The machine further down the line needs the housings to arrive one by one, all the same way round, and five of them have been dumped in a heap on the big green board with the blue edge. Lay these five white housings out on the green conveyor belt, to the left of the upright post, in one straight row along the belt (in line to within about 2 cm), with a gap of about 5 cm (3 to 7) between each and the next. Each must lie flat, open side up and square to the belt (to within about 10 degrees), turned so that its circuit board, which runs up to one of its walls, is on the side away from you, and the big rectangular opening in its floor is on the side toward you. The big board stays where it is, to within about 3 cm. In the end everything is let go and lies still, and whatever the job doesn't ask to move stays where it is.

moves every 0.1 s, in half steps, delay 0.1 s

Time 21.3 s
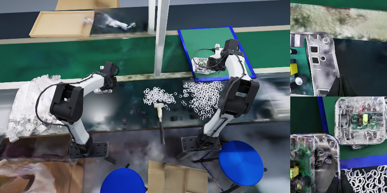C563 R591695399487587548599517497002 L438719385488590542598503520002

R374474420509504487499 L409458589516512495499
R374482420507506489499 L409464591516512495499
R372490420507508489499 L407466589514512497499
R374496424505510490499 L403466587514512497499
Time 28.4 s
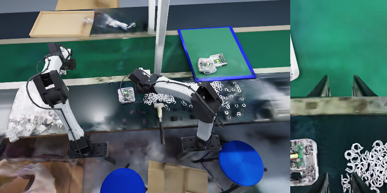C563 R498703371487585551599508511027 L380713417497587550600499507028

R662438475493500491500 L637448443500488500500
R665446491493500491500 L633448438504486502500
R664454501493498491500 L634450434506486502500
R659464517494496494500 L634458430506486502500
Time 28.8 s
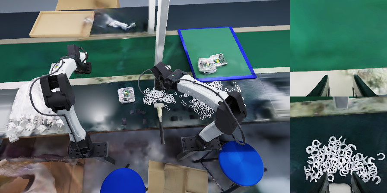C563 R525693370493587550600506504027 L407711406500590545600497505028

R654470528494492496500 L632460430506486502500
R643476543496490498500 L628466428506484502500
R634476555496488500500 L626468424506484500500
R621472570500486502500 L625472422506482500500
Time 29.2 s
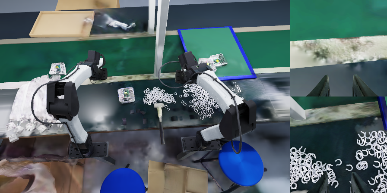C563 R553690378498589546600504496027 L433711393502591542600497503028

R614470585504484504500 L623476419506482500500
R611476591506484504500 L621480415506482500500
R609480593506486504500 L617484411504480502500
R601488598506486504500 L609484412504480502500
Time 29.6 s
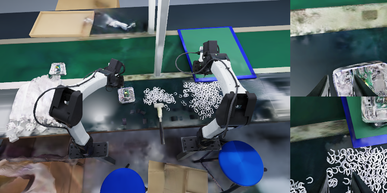C563 R577689392498589545600506493027 L458711380504591541600496501028

R592496600506486504500 L603484418506478502500
R558506581506486502500 L571484437506478502500
R529512561506486502500 L545484459506478504500
R503502532506488502500 L513482487506480504500
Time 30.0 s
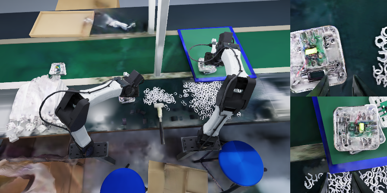C563 R593692406497589545599507493027 L479712365505591540600495500028

R494488526508490503500 L496480502508482507500
R494478520510492501500 L488478505508484507500
R495476518510492501500 L487478507508488507500
R495478514510494501500 L489478507508490505500
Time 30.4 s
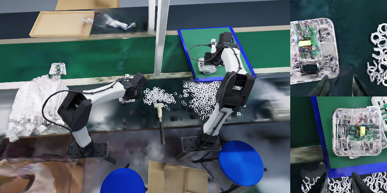C563 R593694409495590544600508495027 L481712364502592540600495506028

R495480512508494501500 L489480507508492505500
R495480512508494501500 L489480507508492507500
R495480512508494501500 L489480507508494507500
R495482510508494501500 L492480505506494504500
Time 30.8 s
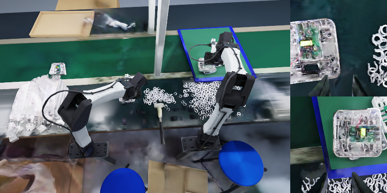C563 R593694409495589545600508496027 L480712364501591541600495508028

R497486508506496500500 L494486504506496502500
R498490504 L496490502
R500492502 L498492500
R500494500 L500494500
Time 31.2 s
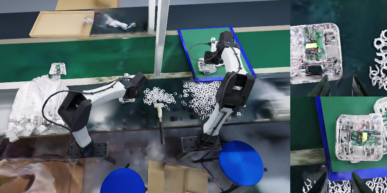C563 R593692410494588547600508498027 L479711365498590543599497510028

R500494498 L500494500
R500496498 L502494500
R500496498 L502494500
R500496498 L502494500
R500496498 L502496500
R500496498
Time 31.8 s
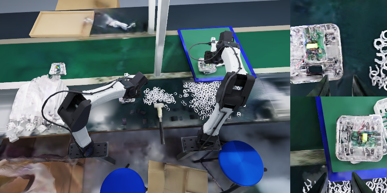C563 R593692410493588547600508499027 L479710365498590543599497510028

R500496498
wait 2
R500496498
R497520532502504498500 L499516518500496498500
R495544564504506496500 L497530536502492496500
R492576596504510494500 L496548550502490496500
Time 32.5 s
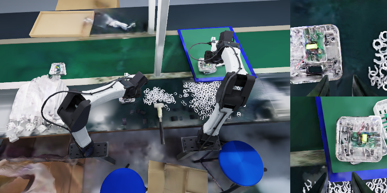C563 R593692412494587549600508498027 L480710365499590544599496510028

R489610613503510492500 L496566556500488498500
R494630582492510495500 L495582544496490504500
R498626548486510497500 L498582530494494506500
R504594520486508497500 L501566518494496506500
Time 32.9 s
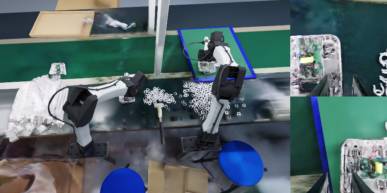C563 R590706425496587548600506497027 L479718371497590544599497514028

R505566510488506497500 L499552512494496504500
R502552506490504497500 L499544510494496504500
R500552502490502499500 L499540508494498504500
R498552500490502499493 L497534508496498504492
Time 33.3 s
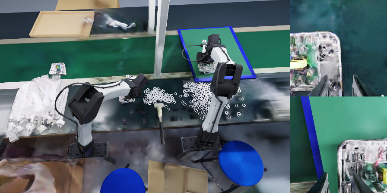C563 R590712426497589545600506495027 L479724371495591542599499514028

R498548500490502499493 L498528506496498502492
R500542500490502499495 L498522506496498502495
R500538500492502499500 L496522506
R498538498492502499500 L496522506
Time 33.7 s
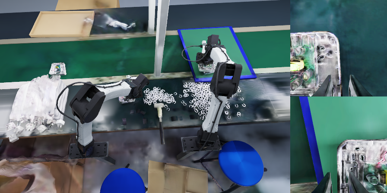C563 R590714427497589545600506495021 L480725371495591541599499514021

R498540496490502499500 L496522506
R498534496492502499480 L496520504496498502480
R500522498494502500480 L496512504498498500480
R500506500498502498494 L500502502500498498493
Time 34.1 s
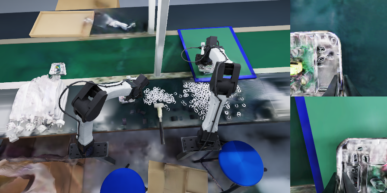C563 R590718426498591542600506494004 L479728372493591540599501515004

R500504498
R500504498
R498504498
R500478500504500500499 L500476500
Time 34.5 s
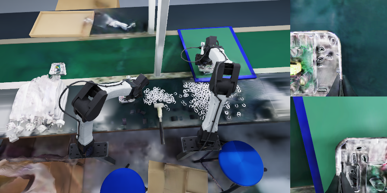C563 R590718427499591542600505493002 L479728372493591540599501515002

R500452500510500501499 L500452500
R500428502516500499499 L489428509
R502402504520500498499 L475410516
R478380476524492498499 L447416532500502500499
R454368448526486496499 L426428542502506502499
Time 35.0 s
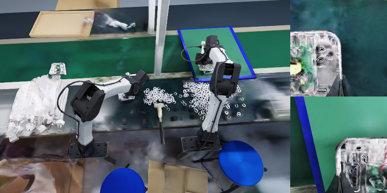C563 R590714427499590544600505493002 L478722375493592539598500518002

R419392405522476498499 L416450550500510504499
R397418387518468497499 L418466552500512504499
R387448377512462499499 L425470554500514502499
R387464377510462499499 L431470559502516500499
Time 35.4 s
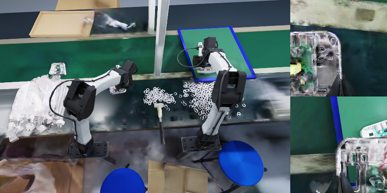C563 R578703410495588547600504503002 L463717384492592538598500520002

R387468379510462499499 L431474559502518500499
R385468379510462499499 L431482561502518500499
R377472386510462499499 L431492559502518502499
R374480390508464499499 L431498559502518502499
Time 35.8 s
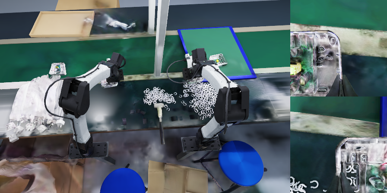C563 R558701389486588545597504524002 L450714394493592539598500518002

R368492399504466498499 L429498559502518502499
R367502407502468498499 L429496561502516500499
R361506425502472498499 L427494560504516500499
R359510437502474498499 L427496556504516500499
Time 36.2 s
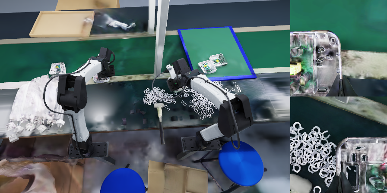C563 R533702372476589540588503547002 L436715403494592538599500516002

R353516460502476498499 L428498552502518500499
R345516482504476498499 L427500554502518500499
R335508503508478501499 L426500552502516500499
R331504511510476505499 L424502546500516500499
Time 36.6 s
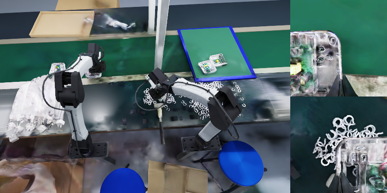C563 R508708362473591530578502563002 L421716413495592540599500514002

R328506513510476505499 L424504542498516500499
R333510511508474505499 L424506542498516500499
R341516509508474503499 L425508540498516500499
R351522504506474500499 L425508538498516500499
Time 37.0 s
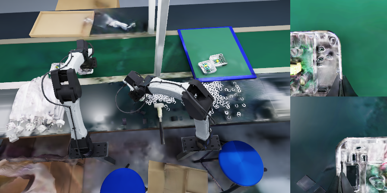C563 R478713362468591527567502574002 L406717421495591540599500512002

R398528502504480498499 L437508531498516500499
R438530501502484498499 L448506524496516500499
R480518500502492498499 L475504512496516498499
R492500503502494500499 L498500504496514498499
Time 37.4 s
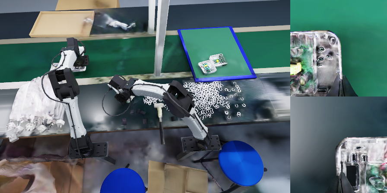C563 R461721362467591524560501580002 L392719427496591541600500510002

R494486506504496502499 L512500497496512498499
R493484509504496502499 L514498497498510498499
R495484510504496502499 L514496503500508498499
R495486508 L514498503500508498499
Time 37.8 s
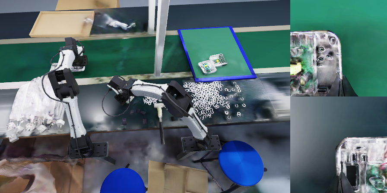C563 R460721362467591524559501580002 L391719427497592539600500508002

R500488506 L512498503500508498499
R498488506 L510498503500506500499
R498488506 L508498503
R498490504 L506498502
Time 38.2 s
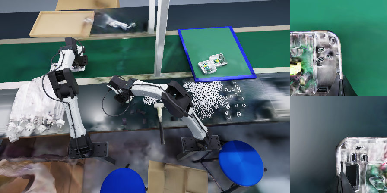C563 R460721362467591524558500581002 L392719427498592539600500506002

R498490504
R500492502
R498494502
R500494500
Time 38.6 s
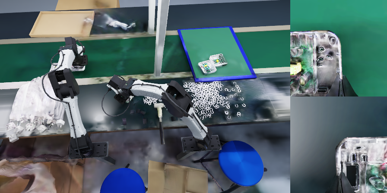C563 R460721362466591524558500582002 L392719427498592539600500505002

R500494500
R498494502
R500494500
R500494500
R498494500
R500494500
R500494500
R500520502 L500526496
R498546502 L500552494
R500556500 L502562494
R504562498 L502552496
R504552498 L500524506506500500499
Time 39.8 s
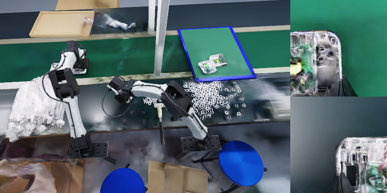C563 R459723362465590525558500582002 L392726425499593537600499505002

R504546498 L497512508506500500499
R506542498 L500508504
R508544497496500494499 L500508502
R510544495494500494515 L500508500502500500515
